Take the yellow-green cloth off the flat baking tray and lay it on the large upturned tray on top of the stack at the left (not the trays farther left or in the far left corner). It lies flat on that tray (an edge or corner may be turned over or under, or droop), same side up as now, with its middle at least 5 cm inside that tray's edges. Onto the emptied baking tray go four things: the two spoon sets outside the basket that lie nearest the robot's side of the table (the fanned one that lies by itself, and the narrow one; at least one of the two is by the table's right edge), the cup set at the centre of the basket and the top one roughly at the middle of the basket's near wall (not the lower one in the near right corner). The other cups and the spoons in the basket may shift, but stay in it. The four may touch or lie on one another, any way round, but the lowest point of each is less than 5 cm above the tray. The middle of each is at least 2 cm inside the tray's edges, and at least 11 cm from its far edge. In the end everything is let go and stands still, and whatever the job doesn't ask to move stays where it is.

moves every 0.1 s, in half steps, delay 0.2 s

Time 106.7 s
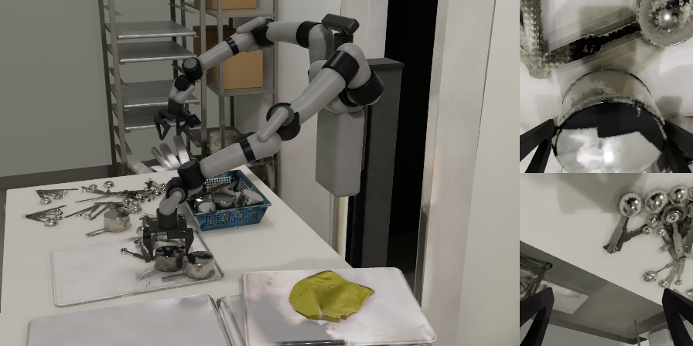C520 R423663782477596514444499417088e508572799 L442705629500600500598500518089e520613651

hold
L500480500
L500460500
L491442490
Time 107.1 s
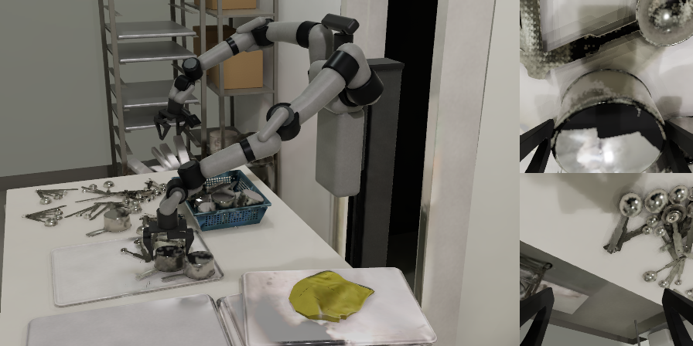C520 R423663782477596514444499417088e508572799 L443704631502600501599498517089e520610652

L485436488
L494424487
L499410487e527446463
L508390503e548428441
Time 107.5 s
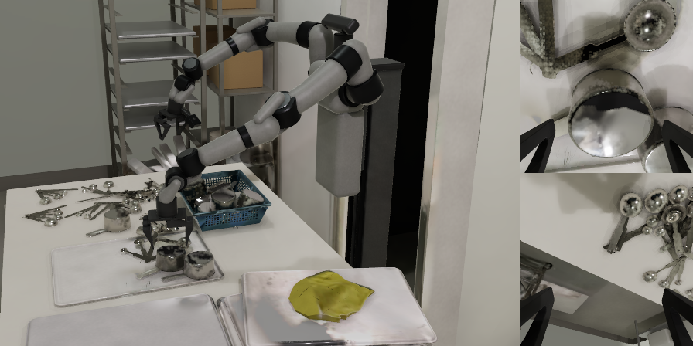C520 R423663782477596514444499417088e508572799 L443693632502600501599498517089e523600649

L527388520
L546400530
L551404534
L530440517
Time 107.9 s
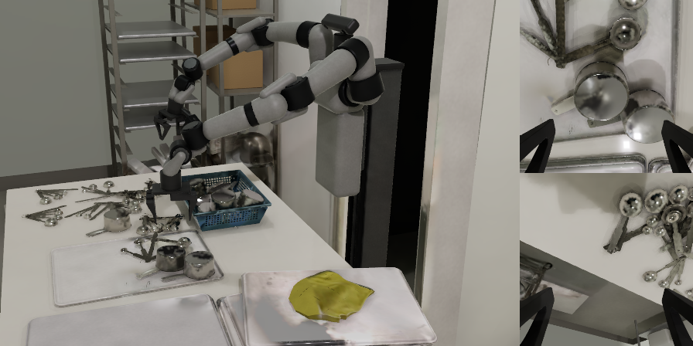C520 R423663782477596514444499417088e508572799 L449673639501600501599499517089e530587642

L506474496
L500500487
L502502490
L502502490
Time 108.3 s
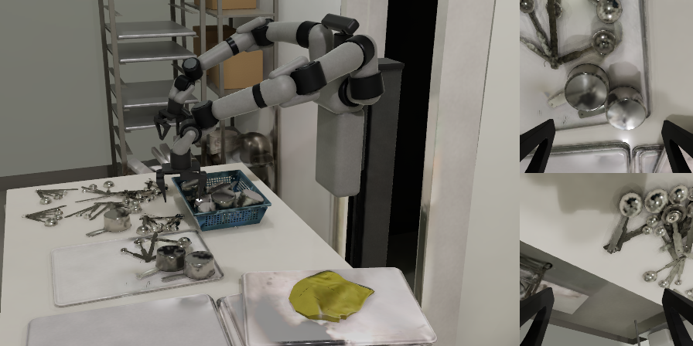C520 R423663782477596514444499417088e508572799 L451667642500600501599500516089e535581640

L501502492
L500502494
L501502496
hold
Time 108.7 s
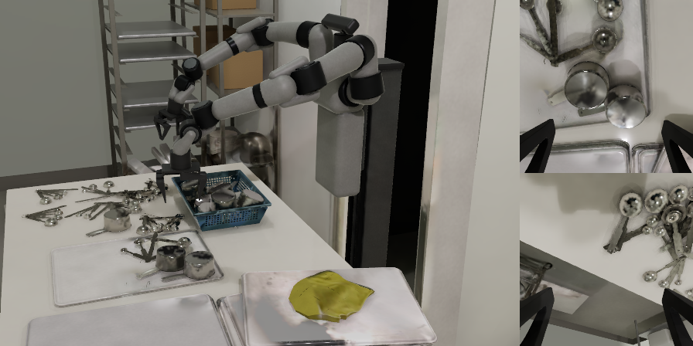C520 R423663782477596514444499417088e508572799 L451667641500600500599500517089e535581640

hold
hold
hold
hold
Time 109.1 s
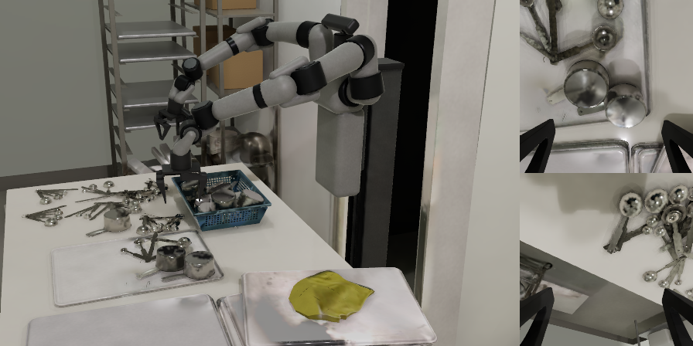C520 R423663782477596514444499417088e508572799 L451667640500600500599500517089e535581640

hold
hold
hold
hold
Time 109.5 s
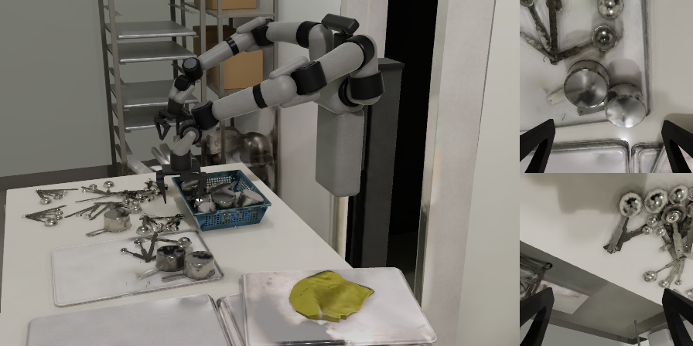C520 R423663782477596514444499417088e508572799 L451667640500600500599500517089e535581640

hold
hold
hold
hold
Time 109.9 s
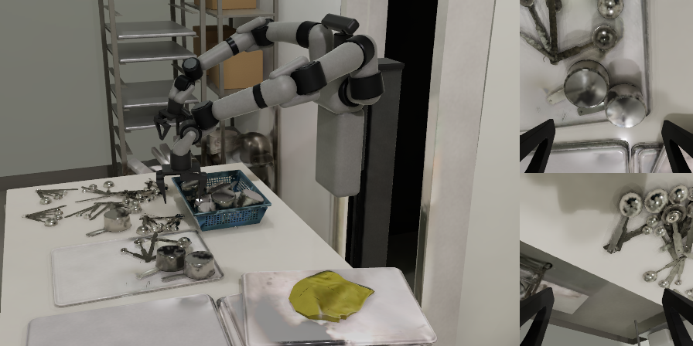C520 R423663782477596514444499417088e508572799 L451667640500600500599500517089e535581640

hold
hold
hold
hold
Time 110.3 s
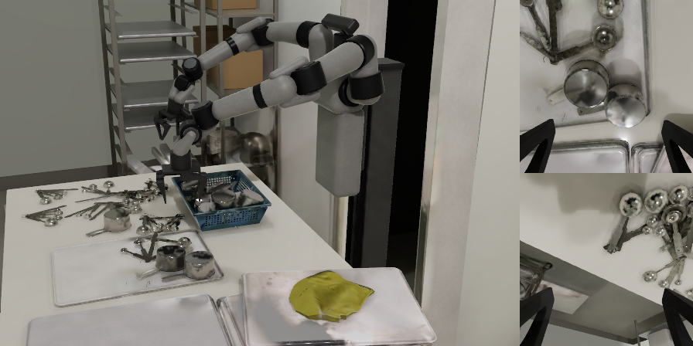C520 R423663782477596514444499417088e508572799 L451667640500600500599500517089e535581640

done
